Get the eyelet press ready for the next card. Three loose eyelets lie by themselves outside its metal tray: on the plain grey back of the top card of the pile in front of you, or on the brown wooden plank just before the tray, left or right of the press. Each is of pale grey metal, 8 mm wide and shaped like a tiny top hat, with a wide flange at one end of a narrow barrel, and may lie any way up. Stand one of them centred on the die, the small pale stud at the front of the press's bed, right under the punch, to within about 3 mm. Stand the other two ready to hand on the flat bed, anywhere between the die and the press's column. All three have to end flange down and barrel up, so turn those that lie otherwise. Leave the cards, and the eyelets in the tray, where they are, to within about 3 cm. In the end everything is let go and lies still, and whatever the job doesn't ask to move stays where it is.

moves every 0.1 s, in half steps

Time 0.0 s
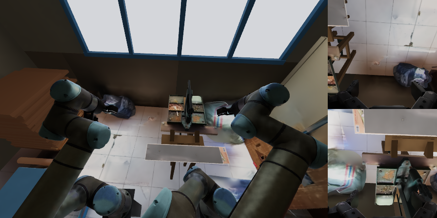C547 R589633363499588547400497502088 L422632368503588547400501504087

R500500500501500496460
R500500500501500494460
R500500500501500494460
R500500500500500498460
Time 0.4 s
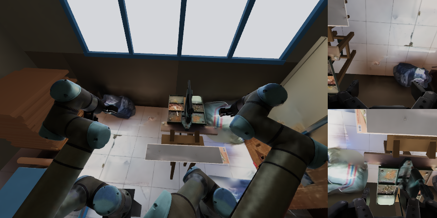C547 R589633363501588547400500502050 L422632368503588547400501504087

R500500500500500500464
R498500500500500500471
R498500500500500500485
hold
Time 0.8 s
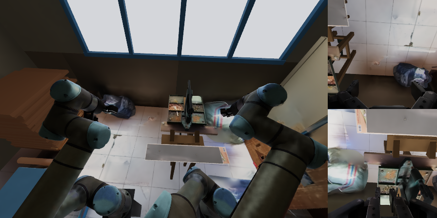C547 R589633363501588547400500502018 L422632368503588547400501504087

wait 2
R505508509500498502500
R516532531500490502500
R532568561501478506500
R544608587503466508500
R548642602507458511500
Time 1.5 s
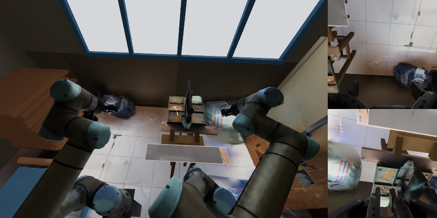C547 R594647375491587548401497487018 L422632368503588547400501504087

R546670605510452512500
R537692598514450512500
R523704582518450513500
R505706563522452513500
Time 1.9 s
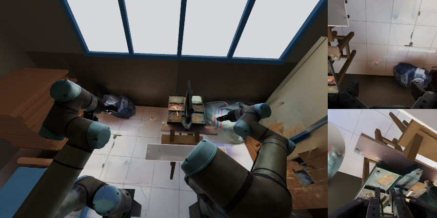C547 R600681392469581549410492457018 L422632368503588547400501504087

R488698543527456512500
R474678525529462510500
R466652509529468510500
R465620501525474508500
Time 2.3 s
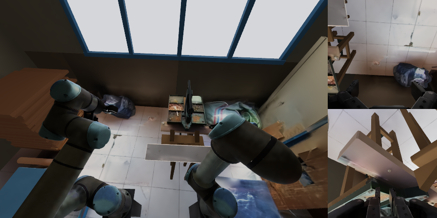C547 R596712396452570553423496436018 L422632368503588547400501504087

R470586498521482507500
R478552497514490504500
R490522499506496503500
R498504500
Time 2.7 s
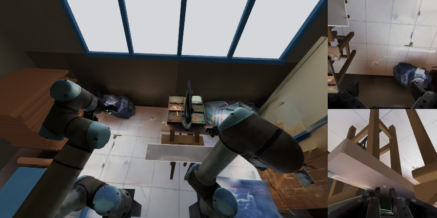C547 R592721395447564555428500431018 L422632368503588547400501504087

hold
hold
hold
R495504509
R486508516
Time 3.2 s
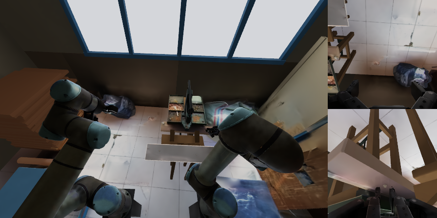C547 R591722396447564555428500431018 L422632368503588547400501504087

R479514521
R484510514
R491510509
R495512505
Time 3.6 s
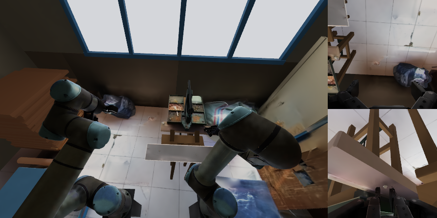C547 R589724399447564555428500431018 L422632368503588547400501504087

R495512503
R498506502
R498500500500500500483
R498500500500500500483
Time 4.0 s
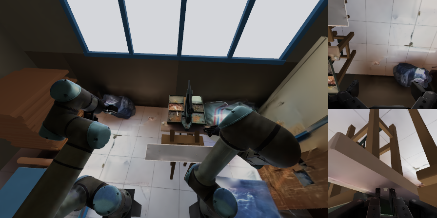C547 R589725399447564555428500431012 L422632368503588547400501504087

R498500500500500500483
R498500500500500500494
R498500500500500500494
R500500500500500500494
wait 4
R505492495
R510482487
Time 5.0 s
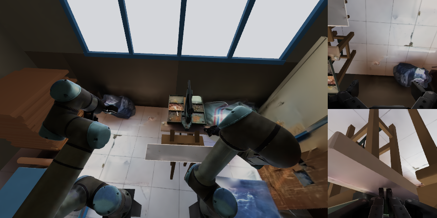C547 R588724399447564555428500431007 L422632368503588547400501504087

R515474482
R515476482
R510486489
R497484494500504500494
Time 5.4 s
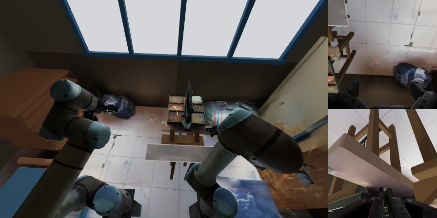C547 R591720396447564555428500431007 L422632368503588547400501504087

R488480498
R482472497502506500494
R482474499
R480474497502504502494
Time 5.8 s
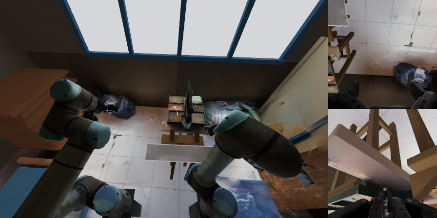C547 R589716396449564557426501433007 L422632368503588547400501504087

R480474499
R480472499500504502494
R480474499500504500494
R480474499500506500494
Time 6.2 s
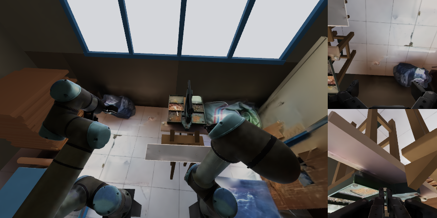C547 R585711395450563559424500435007 L422632368503588547400501504087

R480474499
R480474499500504502494
R482476499502504502494
R488486498
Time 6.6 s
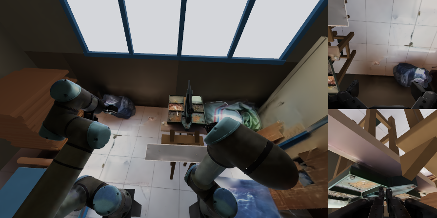C547 R582706395451563560422500437007 L422632368503588547400501504087

R494494499
hold
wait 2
R494502501
R477508507498500500494
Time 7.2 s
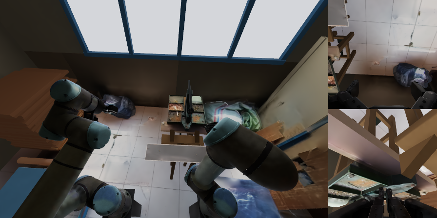C547 R581706396451562561422500437007 L422632368503588547400501504087

R454518512498502498494
R429526514
R413528514498504500494
R404524511498506502494
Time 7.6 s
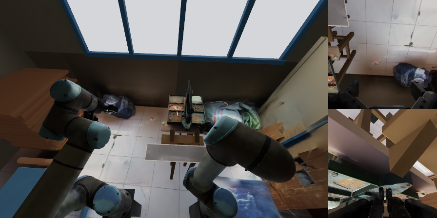C547 R568710398453563561421501439007 L422632368503588547400501504087

R404518505500506502494
R411512500502506502494
R426508496504504503494
R450506495
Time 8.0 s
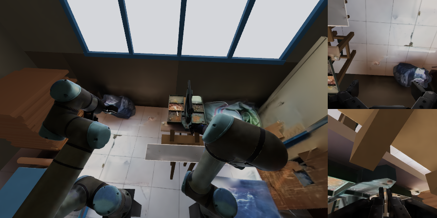C547 R554711398454562563419500441007 L422632368503588547400501504087

R478504497
R496502499
hold
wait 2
R493508507
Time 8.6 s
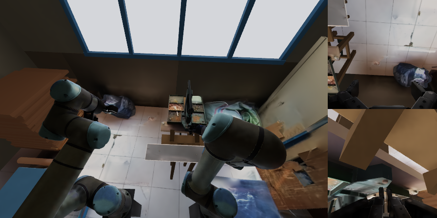C547 R552712398454562564419500441007 L422632368503588547400501504087

R488514516
R485516520
R490514515
R493514509
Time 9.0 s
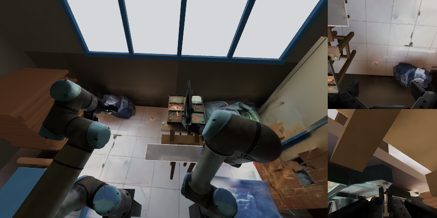C547 R549714401454562564419500441007 L422632368503588547400501504087

R497508506
R499502504
R502498502500500500514
R502498502500500500511
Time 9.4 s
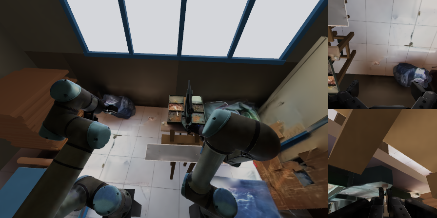C547 R549715401454562564419500441007 L422632368503588547400501504087

R500500502500500500511
R500498502
hold
hold
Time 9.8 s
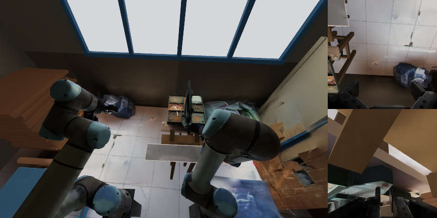C547 R549715401454562564419500441018 L422632368503588547400501504087

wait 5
R505494491
R512486484
R517480478
R515480478
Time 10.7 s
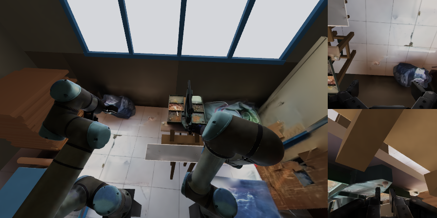C547 R551713399454562564419500441018 L422632368503588547400501504087

R515480478
R515480478
R517480478
R513484480
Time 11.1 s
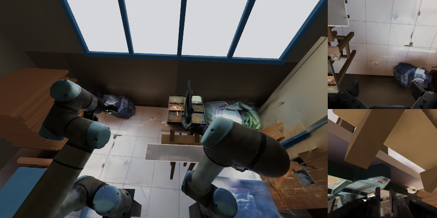C547 R554709395454562564419500441018 L422632368503588547400501504087

R515484480
R515484478
R517480476
R513484480
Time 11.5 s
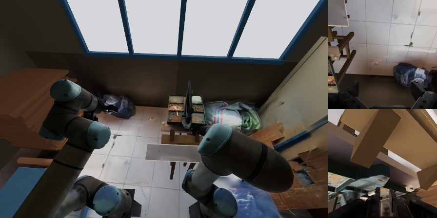C547 R557706391454562564419500441018 L422632368503588547400501504087

R508490489
R503498494
hold
hold
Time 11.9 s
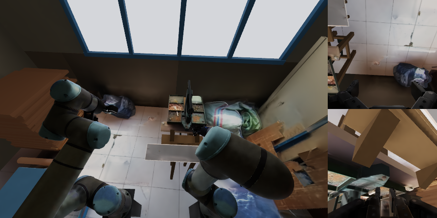C547 R557705390454562564419500441018 L422632368503588547400501504087

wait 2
R469510490502492502500
R388534462503468505500
R292560414507440509500
R229572359509420511500
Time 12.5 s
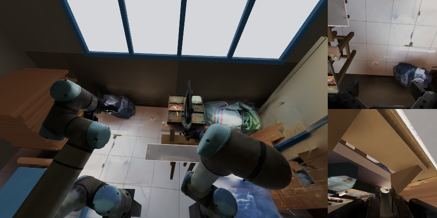C547 R534712380438558552435499424018 L422632368503588547400501504087

R317546394507446509500
R334536376507448509500
R357526369507452511500
R353526356505450511500
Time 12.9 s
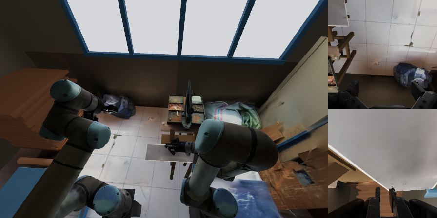C547 R501719356420552529466500406018 L422632368503588547400501504087

R437510433503478506500
R484502484502494502500
hold
hold
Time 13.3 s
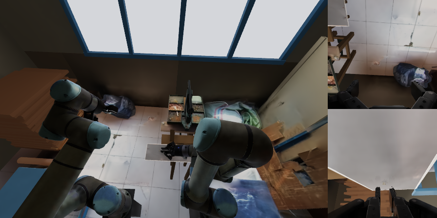C547 R496719351417550525472500404018 L422632368503588547400501504087

hold
hold
R495504503
R489508505
R485510504
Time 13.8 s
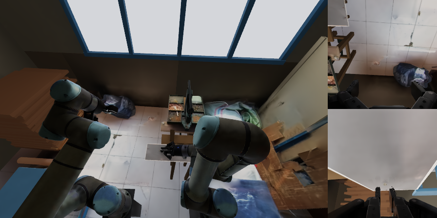C547 R495720351417550525471500404018 L422632368503588547400501504087

R486510502
R490508503
R490508503
R492506503
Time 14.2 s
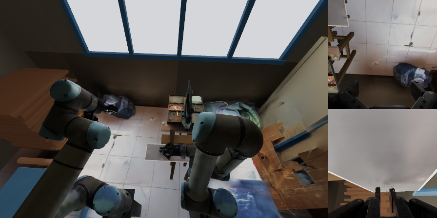C547 R493721352417550525471500404018 L422632368503588547400501504087

R494506499
R496506499
R496508499
R494508499
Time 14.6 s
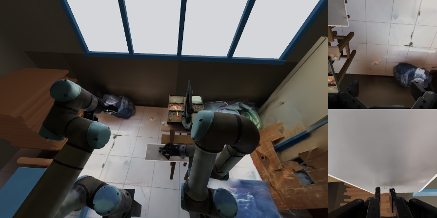C547 R493722352417550525471500404018 L422632368503588547400501504087

R496508499
R496506499
R498506500
hold
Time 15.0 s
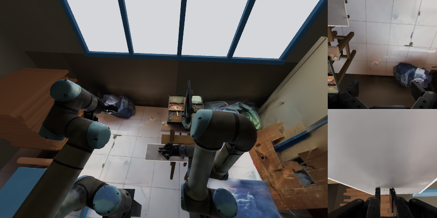C547 R492723352417550525471500404018 L422632368503588547400501504087

R500502500498500500483
R500500500498500500483
R500500500500500500483
R500500498500500498495
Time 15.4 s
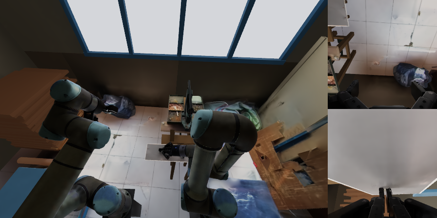C547 R492723353417550525471500404006 L422632368503588547400501504087

R500500498500500500495
R500500498498500500495
hold
hold
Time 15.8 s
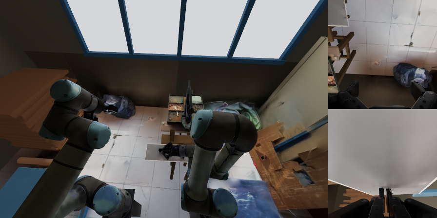C547 R492723352417550525471500404006 L422632368503588547400501504087

hold
hold
R504492499
R508482497
R508484499
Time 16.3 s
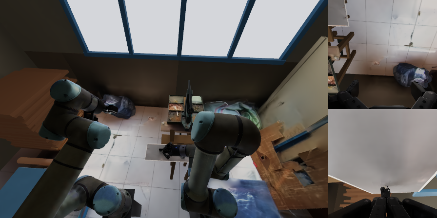C547 R493722352417550525471500404001 L422632368503588547400501504087

R502492500
hold
R500500500
hold
